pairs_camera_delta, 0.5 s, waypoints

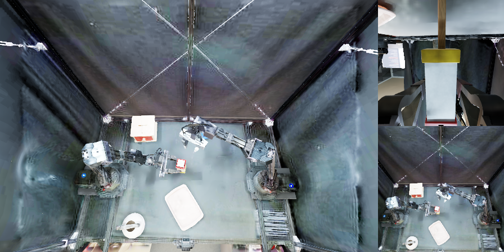R 7 129 976, -14 69 71, -85 -46 27, 45. L -52 234 1018, 98 19 4, 15 -89 44, 43. Camera 1144, 2 -44 -90

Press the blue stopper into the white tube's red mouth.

R: position x=+97 y=-78 z=+154 rotation rx=+3.0 ry=+18.1 rz=+31.0 grip=-1 | L: position x=+0 y=+0 z=+0 grip=-43
